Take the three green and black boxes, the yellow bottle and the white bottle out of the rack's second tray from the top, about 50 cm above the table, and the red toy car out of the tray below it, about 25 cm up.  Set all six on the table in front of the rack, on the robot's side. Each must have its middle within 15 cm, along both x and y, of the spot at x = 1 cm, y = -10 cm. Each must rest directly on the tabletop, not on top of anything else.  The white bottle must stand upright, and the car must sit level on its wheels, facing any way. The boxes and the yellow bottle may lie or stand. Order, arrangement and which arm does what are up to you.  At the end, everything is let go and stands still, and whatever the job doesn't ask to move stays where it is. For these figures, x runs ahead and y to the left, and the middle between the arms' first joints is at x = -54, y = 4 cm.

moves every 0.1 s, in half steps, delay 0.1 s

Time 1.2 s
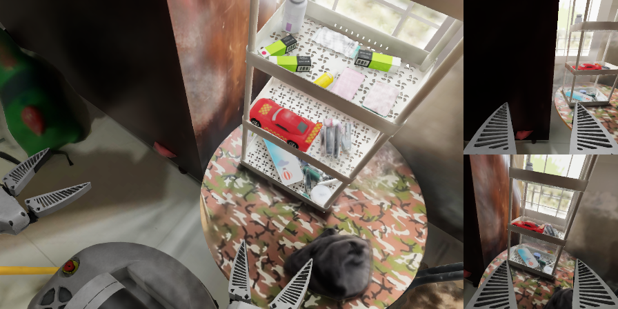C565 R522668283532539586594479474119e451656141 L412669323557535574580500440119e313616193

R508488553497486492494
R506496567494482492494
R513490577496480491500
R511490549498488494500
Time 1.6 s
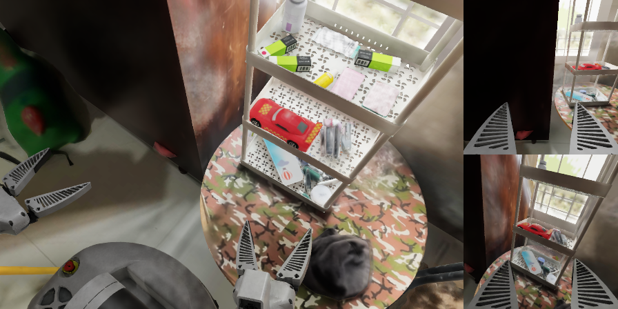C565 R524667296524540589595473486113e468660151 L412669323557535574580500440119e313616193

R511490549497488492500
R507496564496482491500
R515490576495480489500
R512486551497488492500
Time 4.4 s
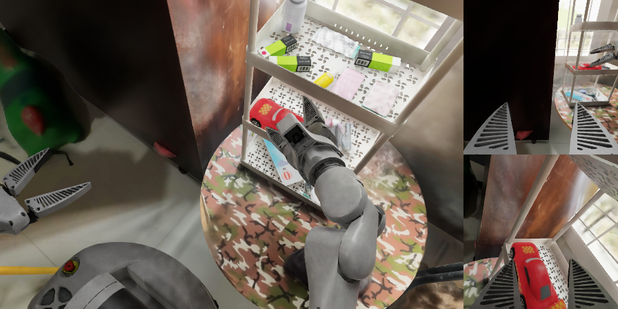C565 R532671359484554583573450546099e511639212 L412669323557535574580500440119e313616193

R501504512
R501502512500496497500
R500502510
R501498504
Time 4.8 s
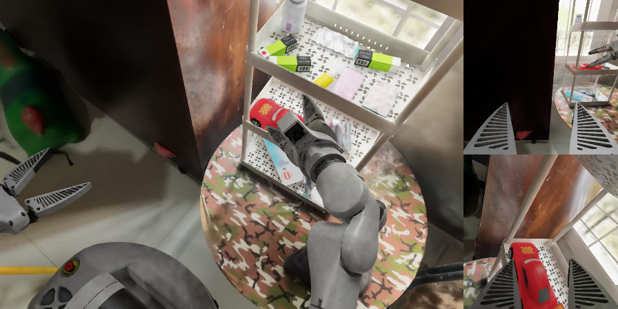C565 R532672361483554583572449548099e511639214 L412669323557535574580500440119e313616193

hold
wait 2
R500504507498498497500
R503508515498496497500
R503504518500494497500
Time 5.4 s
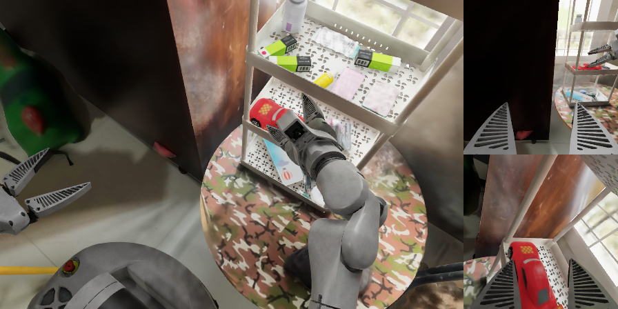C565 R532673362483555582571449549099e510638216 L412669323557535574580500440119e313616193

R501504519
R501506519499496498500
R501506519498496497500
R507500520
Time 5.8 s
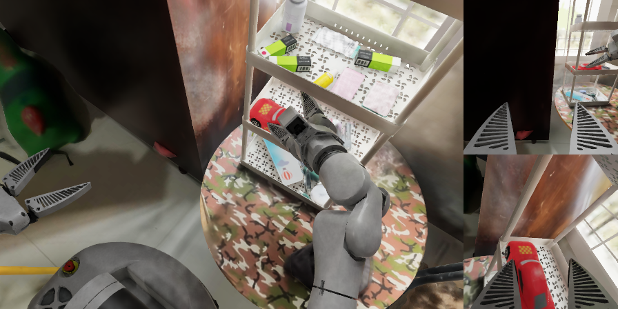C565 R533675366481556581568448552099e509635221 L412669323557535574580500440119e313616193

R508498519501500502500
R507498517
R507500517502502503500
R508498519503502505500
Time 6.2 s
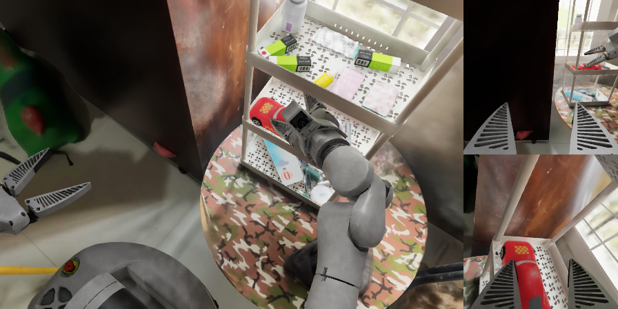C565 R535675369481555581569449551099e508633225 L412669323557535574580500440119e313616193

R509498516503502505500
R495496511
R484498504500502503500
R480502502495502503500
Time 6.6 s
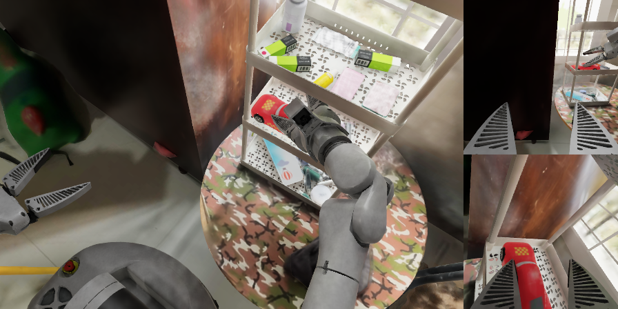C565 R534675371481554582570449550099e507631228 L412669323557535574580500440119e313616193

R489504498
R487504499497502502500
R483506497497502502500
R480508497495502503500
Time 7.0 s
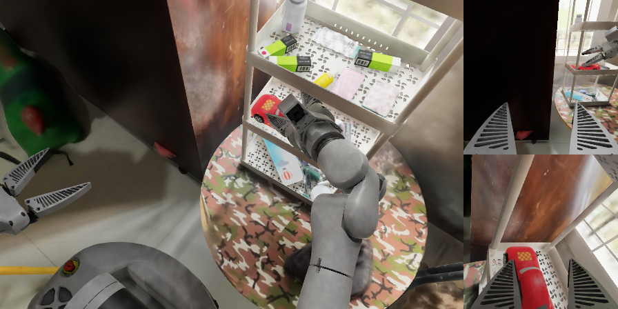C565 R531675371481556580571452551099e507632227 L412669323557535574580500440119e313616193

R489508495
R492512499
R488518501497502502500
R491514501
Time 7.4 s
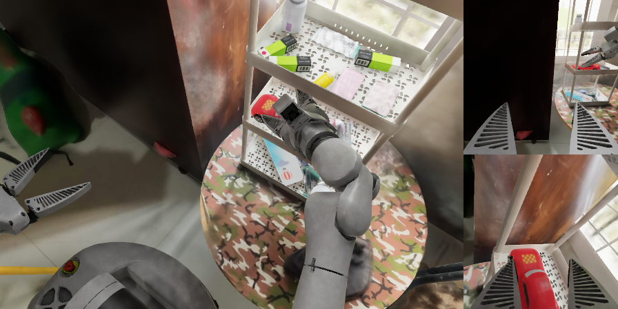C565 R529676371480557580572453551099e506633227 L412669323557535574580500440119e313616193

R491514501
R488518501497502500500
R490516500
R500510507498506504500
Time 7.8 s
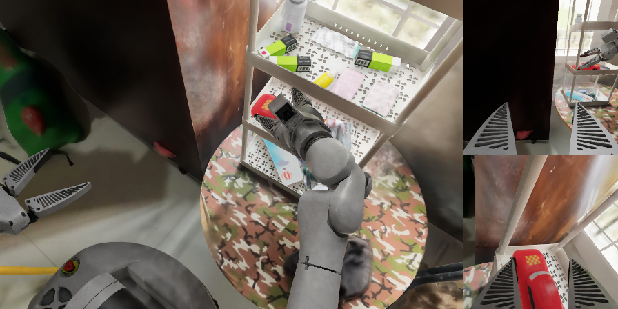C565 R527678371481558579572454551099e505634227 L412669323557535574580500440119e313616193

R509508513499510506500
R510504515500508507500
R513498515503508508500
R513496518505510507500
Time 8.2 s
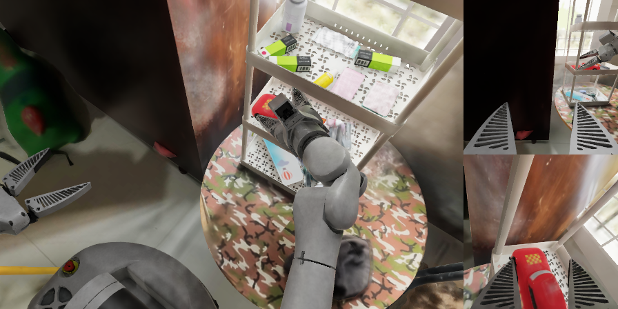C565 R529680373483558580577457547099e503634229 L412669323557535574580500440119e313616193

R507496517505508507500
R508500514506508508500
R509500513507510510500
R505502511507508510500
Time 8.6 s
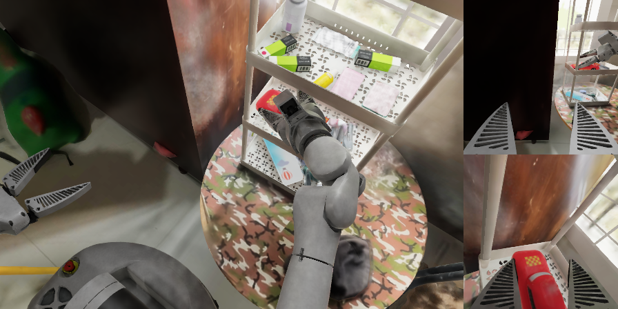C565 R531679377486554583581458541099e502634231 L412669323557535574580500440119e313616193

R502504506505504507500
R502502499
R503500493500502503500
R503502490
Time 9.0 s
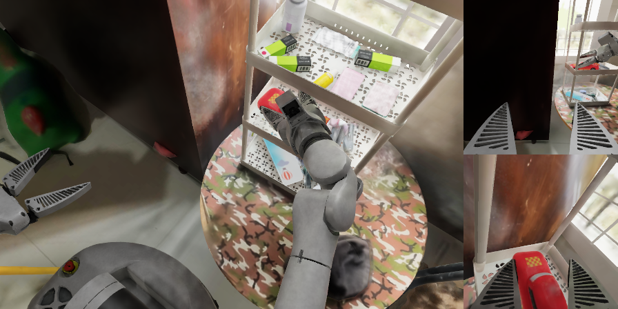C565 R532680377486552584583459539099e501634230 L412669323557535574580500440119e313616193

R503504488497504502500
R505504489495502503500
R503504493
R503498498
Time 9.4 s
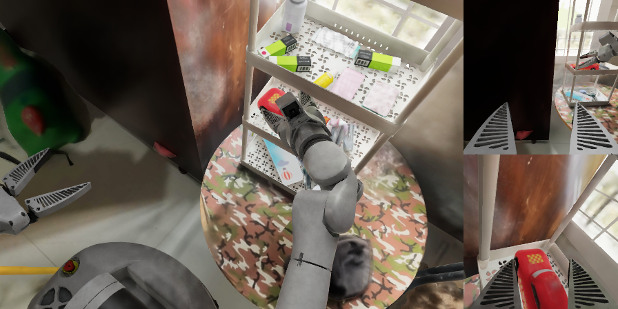C565 R532681375486554583583461539099e502635229 L412669323557535574580500440119e313616193

hold
hold
hold
hold
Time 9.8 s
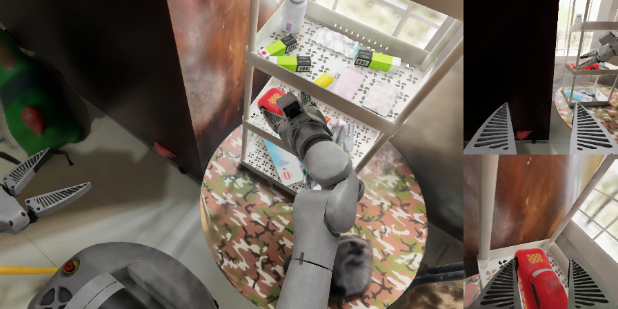C565 R532680375486554583583461539099e502635229 L412669323557535574580500440119e313616193

hold
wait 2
R505504494499498498494
R512508486497494495494
R516508484495490493492
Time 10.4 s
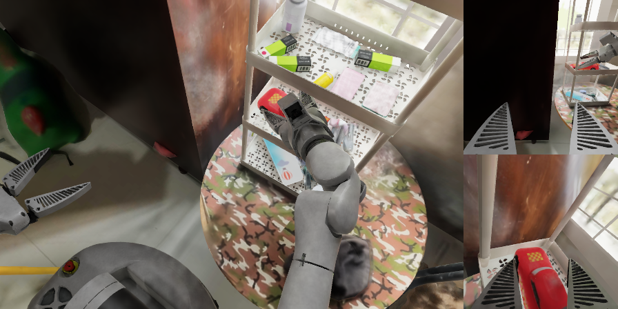C565 R533681374485555582583462541093e503634230 L412669323557535574580500440119e313616193

R518506484493490493500
R520504486494490492494
R516502488495492493500
R511504492497494495500
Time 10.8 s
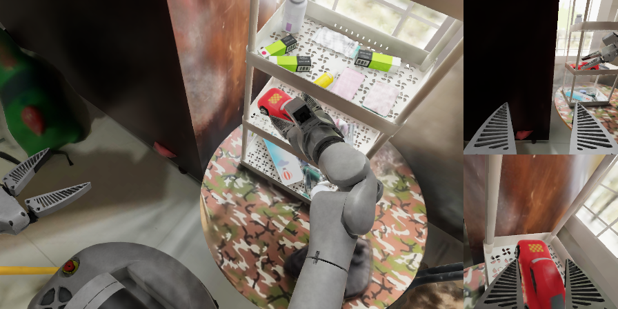C565 R536682371481559579579461548084e504630232 L412669323557535574580500440119e313616193

R508502497498496494500
R501500502499498496491
R498502501500498497491
R498502501499498498483
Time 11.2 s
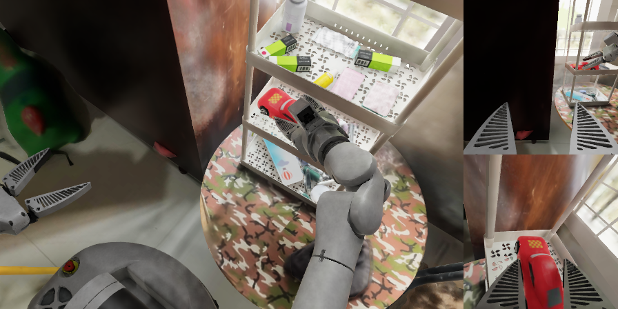C565 R537682370481559578578460549074e505629232 L412669323557535574580500440119e313616193

R498502501499500498483
R498500501500500497483
R500502500500500500483
R499502498500500500491
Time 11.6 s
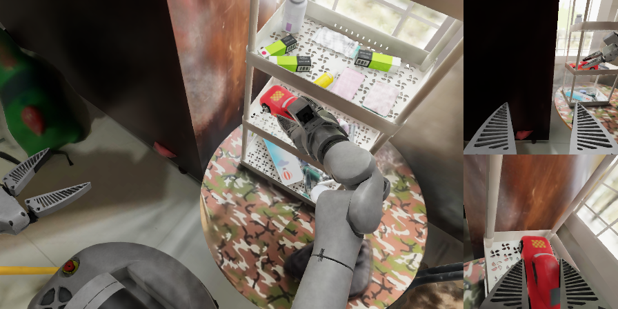C565 R537682370482560578577460549063e505629232 L412669323557535574580500440119e313616193

R497502500500500500491
R495496496502500499491
R493488490
R491486487502500499490
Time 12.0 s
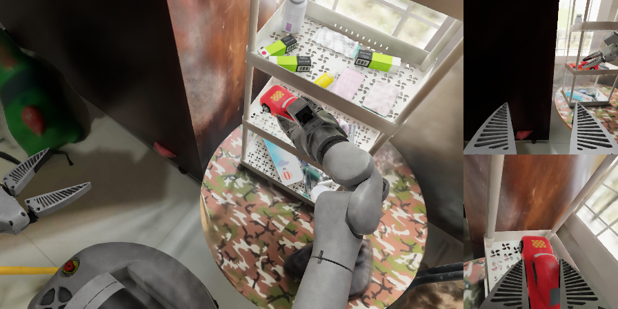C565 R536681369483560578577458548062e506631229 L412669323557535574580500440119e313616193

R491484487503500498490
R492484489
R492486489503500498490
R493484487
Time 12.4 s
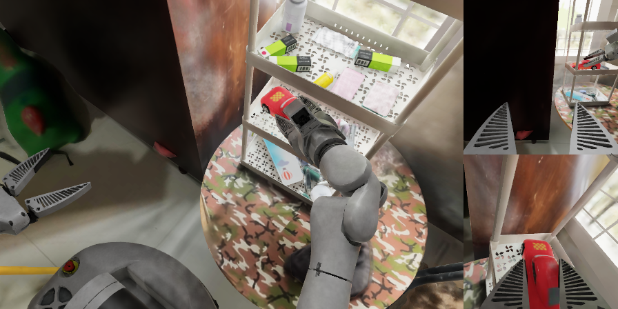C565 R535678367484558579576456548060e507634225 L412669323557535574580500440119e313616193

R495484486503502498490
R497480485502502496490
R499476481502502496490
R505470477504504495490
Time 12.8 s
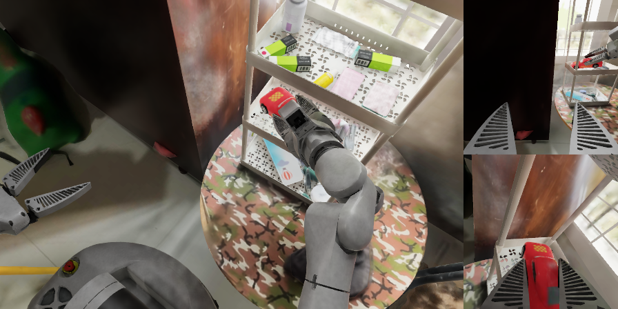C565 R533673365485557581575454547059e508637220 L412669323557535574580500440119e313616193

R506470471505504494490
R508486480
R509500491
R510502497
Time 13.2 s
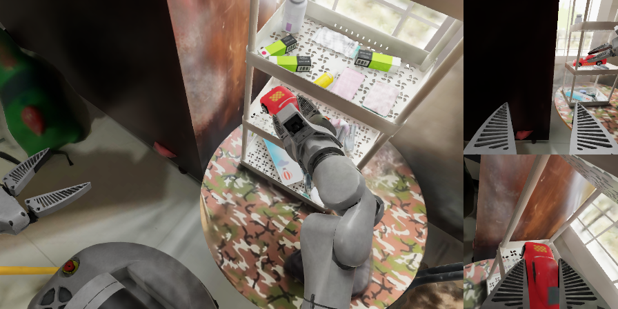C565 R532669362487555582575451545059e509639215 L412669323557535574580500440119e313616193

R509500499
R509498499
R509498499
R506500498
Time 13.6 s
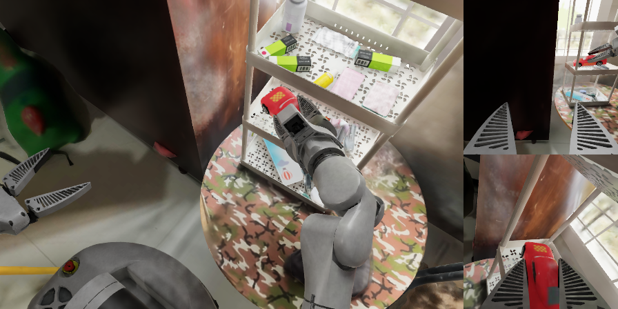C565 R533669361487555582575451545059e510639214 L412669323557535574580500440119e313616193

hold
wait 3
R499492478500502500490
R497486458500504500490
R490492438498506501490
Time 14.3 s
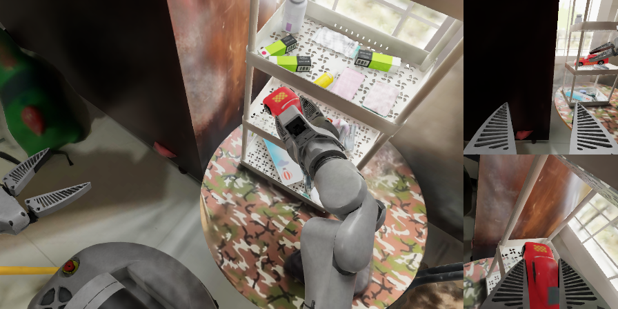C565 R534667358490555583575450543059e510641210 L412669323557535574580500440119e313616193

R481498430500506503490
R482504444
R474514443498502504490
R467510437498504504490
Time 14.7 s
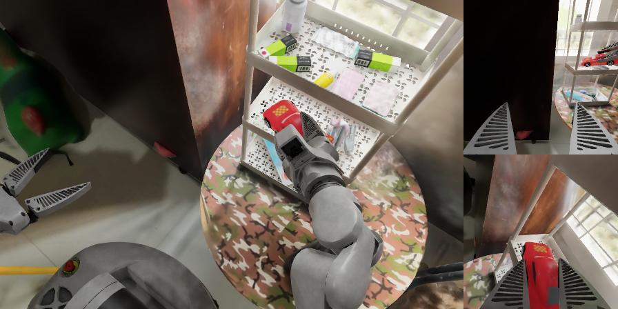C565 R532665346492555584577450539059e510645199 L412669323557535574580500440119e313616193

R463516435498504504490
R459526436498504504490
R455532437499504506490
R459532450
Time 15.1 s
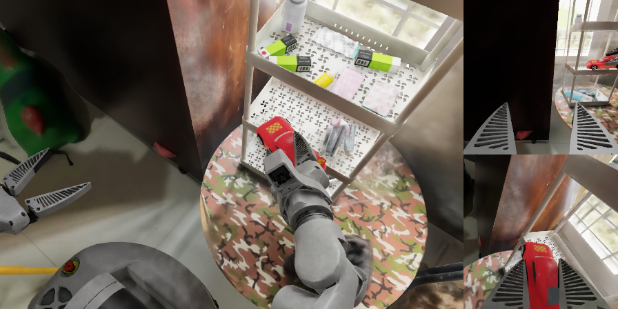C565 R525668333495554584580452536059e507649186 L412669323557535574580500440119e313616193

R461544456498502504490
R460550455498506504490
R467542464
R471550469497502502490
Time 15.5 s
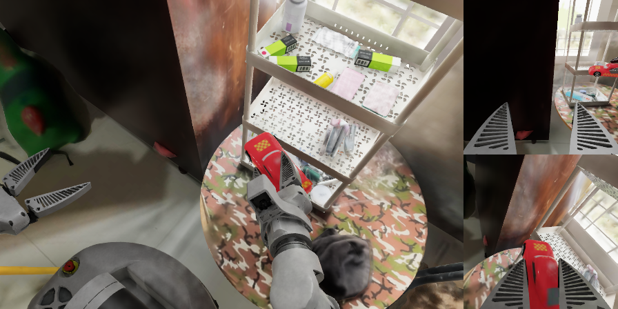C565 R519675326496555584582454534059e502653177 L412669323557535574580500440119e313616193

R473554470498504501490
R466566466498504504490
R475542479
R476544480498502504490
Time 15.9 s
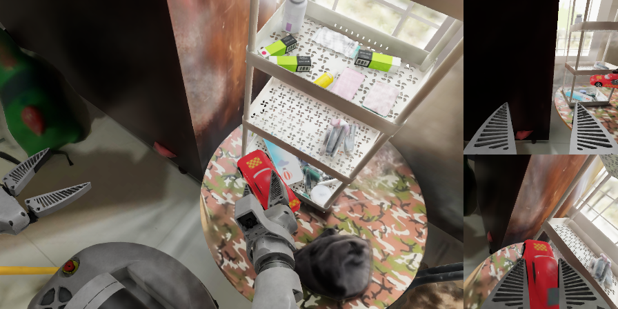C565 R515686320499556583583455532059e496656169 L412669323557535574580500440119e313616193

R476552480498504501490
R468566476497504502490
R471548484
R474548484500502503490
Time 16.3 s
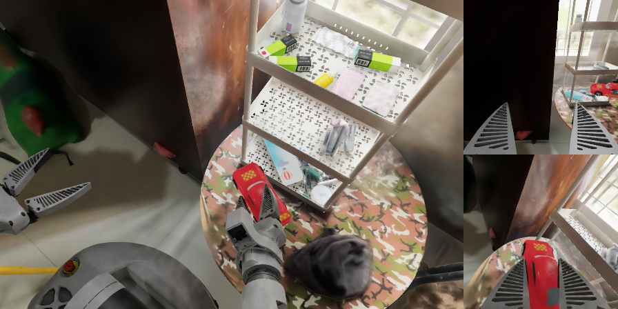C565 R512695316501557582584456530059e491657165 L412669323557535574580500440119e313616193

R476558483500504503490
R466574477496504505490
R477548485
R476548487500502503490
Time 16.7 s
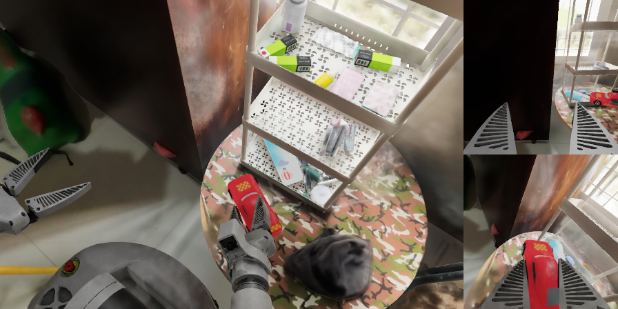C565 R509706313503558581586457528059e485659161 L412669323557535574580500440119e313616193

R476560487500504503490
R469574481498504504490
R479546488
R479548491498500504490
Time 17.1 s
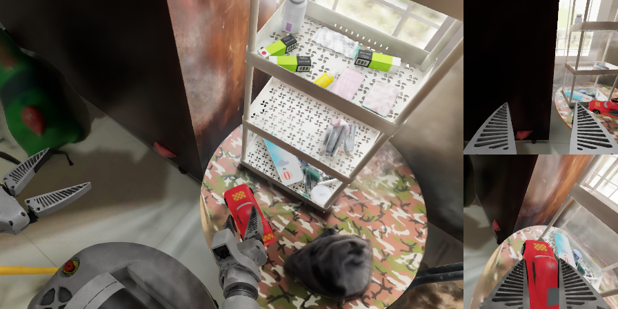C565 R506717310505559581587458525059e480660159 L412669323557535574580500440119e313616193

R479560491500502503490
R475574486498504501490
R480548490
R484542494
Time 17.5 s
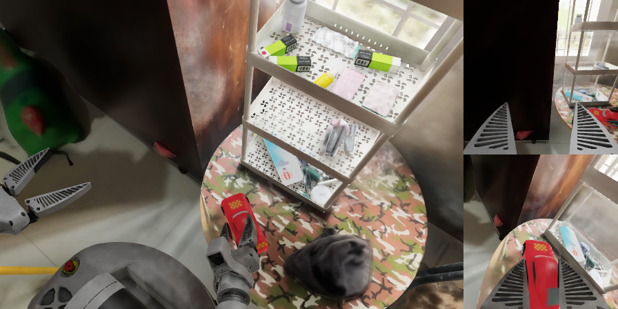C565 R504728307506560580588459524059e476661158 L412669323557535574580500440119e313616193

R487546499
R486548498500500503490
R490536500
R490526503
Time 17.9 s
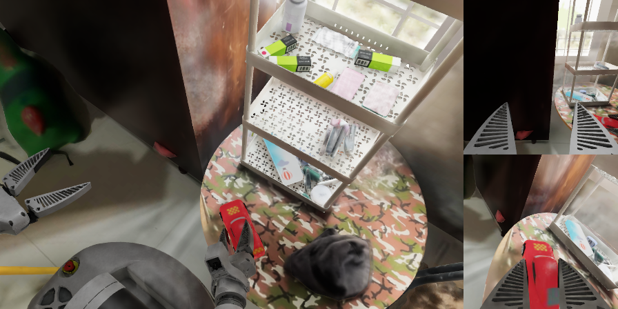C565 R503738306506560580588460523058e474662159 L412669323557535574580500440119e313616193

R491520504
R492514506
R495512506
R495508506
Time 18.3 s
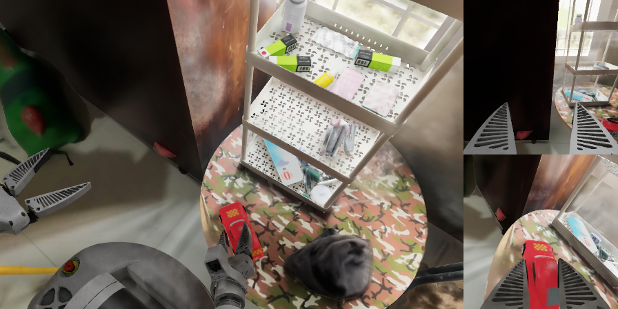C565 R502741306506560580588459523058e473663160 L412669323557535574580500440119e313616193

R493508505
R492508506
R491510504
R492510503
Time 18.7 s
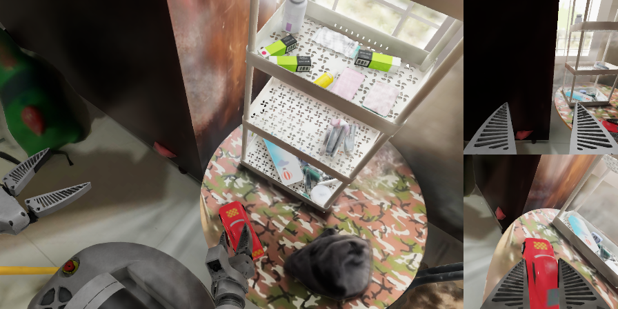C565 R503743306507560580588459523058e473663160 L412669323557535574580500440119e313616193

R492506503501498502534
R492502503500498503534
R491500504498500501522
R493500505
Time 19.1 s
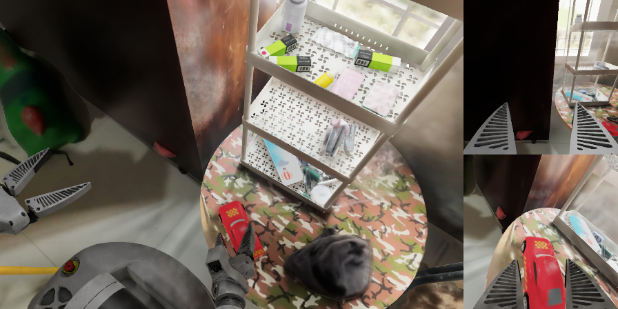C565 R503744306506560580588460523089e473663161 L412669323557535574580500440119e313616193

R492500503
R495500503
R495500503
R495498503
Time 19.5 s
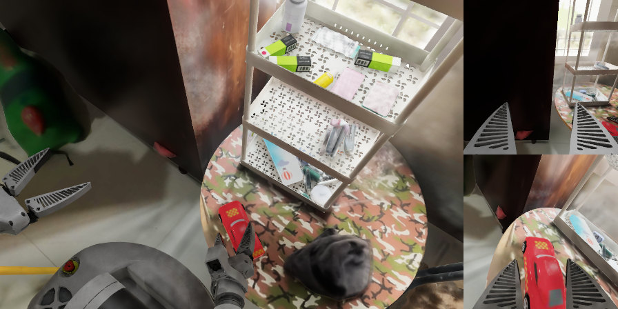C565 R502744306506560579588460524090e473663161 L412669323557535574580500440119e313616193

hold
hold
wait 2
R499480491
R500460483
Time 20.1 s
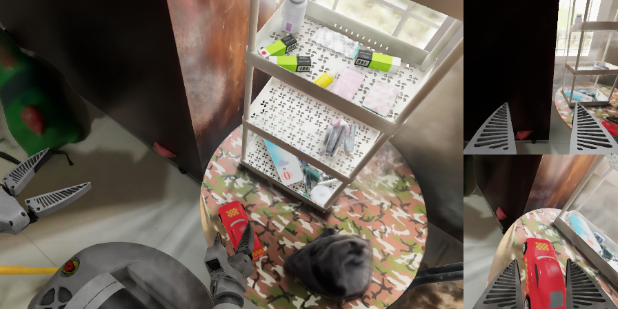C565 R501741307506560580588460524090e473663160 L412669323557535574580500440119e313616193

R506440478501502502500
R508426477502506506500
R515410487503512515492
R522402496502516520492
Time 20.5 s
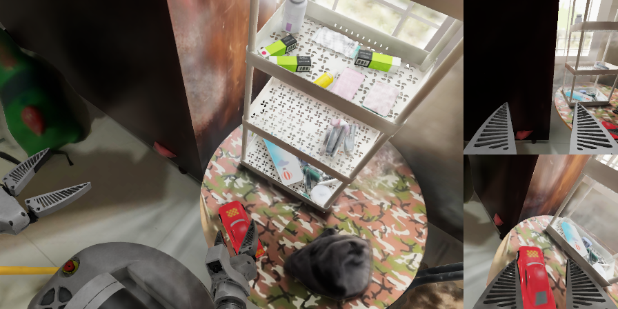C565 R505725304508559581591463518086e473662156 L412669323557535574580500440119e313616193

R529398506506520525491
R532398514508522531500
R533404516509524533494
R537404520509524533500
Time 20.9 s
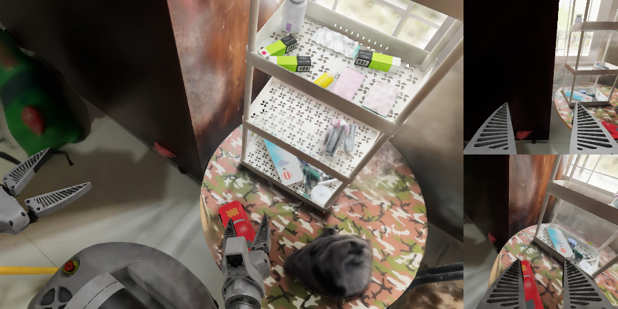C565 R513703306509557582599484500074e472663163 L412669323557535574580500440119e313616193

R537406525509522533494
R540402528509522533500
R537402528509522530495
R534400530509522530500
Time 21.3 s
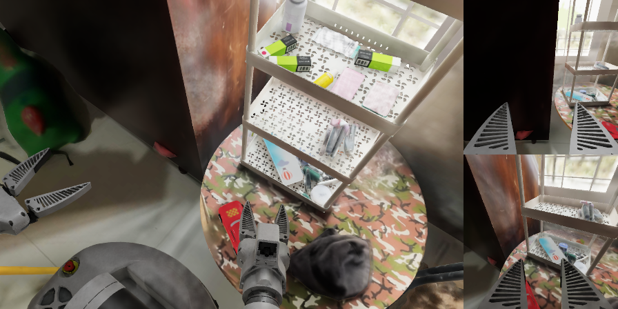C565 R522685310511555583598506483067e472666178 L412669323557535574580500440119e313616193

R529418526508516521500
R522432524506510515500
R517444517504508512500
R527452510501510509500
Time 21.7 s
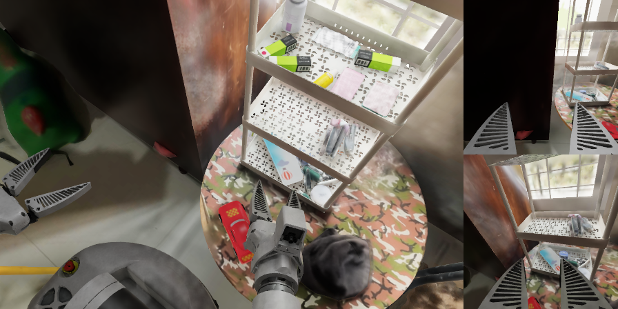C565 R524674315510552585596518478066e477664189 L412669323557535574580500440119e313616193

R537434513500514510492e590468516
R543414519500516510492e593458534
R544392527497520510493e595446564
R546374533496522508500e593434586
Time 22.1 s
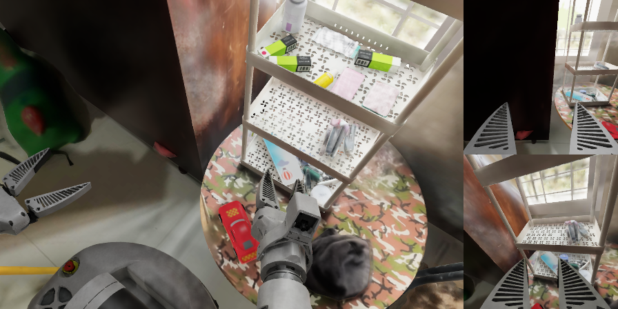C565 R528663318513554583592524470057e493658192 L412669323557535574580500440119e313616193

R533376536490512503500e648396534
R528382532484502499500e682352500
R542404517482506496500e675334473
R560418508486512490500e632340472
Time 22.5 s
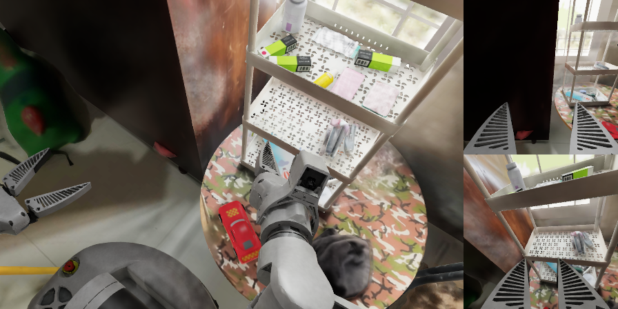C565 R526647325511562578592523468055e513640196 L412669323557535574580500440119e313616193

R547428508492512489495
R531434509495510489495
R518442512496506491500
R519440513499506491500
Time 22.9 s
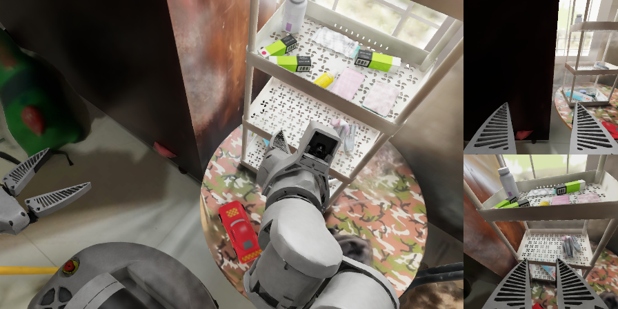C565 R530641326519567572591515462050e529617194 L412669323557535574580500440119e313616193

R515444514500506493500
R509448513500506493500
R508450514498506494500e518410504
R509446513501508494500
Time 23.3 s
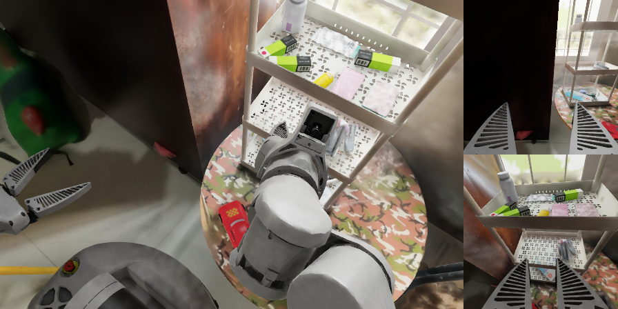C565 R530638327524570567591509459050e534601196 L412669323557535574580500440119e313616193

R510438517504508495500
R505454514499508496500
R504452516498502494495e500428517
R504438522500496493495
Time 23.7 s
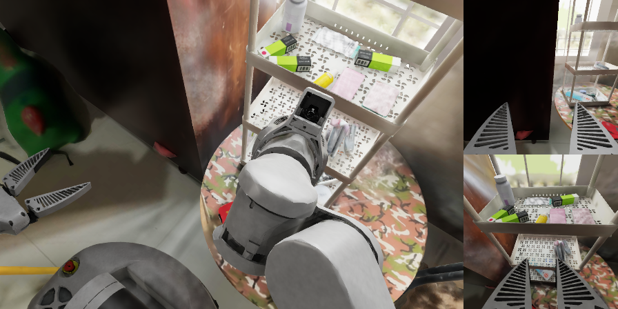C565 R532631329529570565589505455047e535588199 L412669323557535574580500440119e313616193

R504438526495492493494
R504440529491490494500
R511440536492496499493e483430549
R516444540495504503494e479428547
